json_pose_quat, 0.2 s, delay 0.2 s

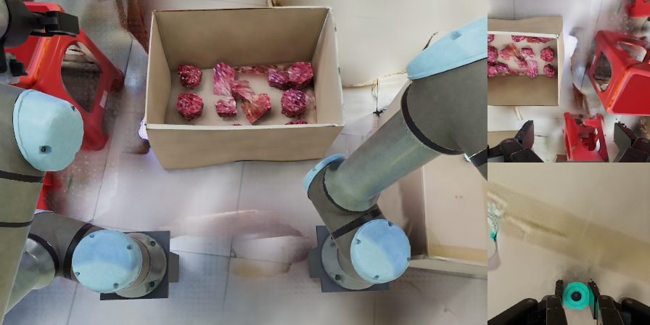R 310 -607 424, 0 0 -100, -98 -22 0, 30. L 368 322 814, 48 0 -88, 0 100 -1, 87. Camera -47 4 1377, 29 -1 -96, -4 -100 0
{"right": {"position": [0.310, -0.607, 0.424], "rotation": [0.000, -0.780, 0.626, 0.001], "gripper": 0.030}, "left": {"position": [0.368, 0.322, 0.814], "rotation": [0.246, -0.002, 0.969, -0.003], "gripper": 0.087}}

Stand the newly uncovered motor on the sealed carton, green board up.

{"right": {"position": [0.310, -0.607, 0.420], "rotation": [-0.001, -0.780, 0.626, 0.002], "gripper": 0.000}, "left": {"gripper": 0.088}}
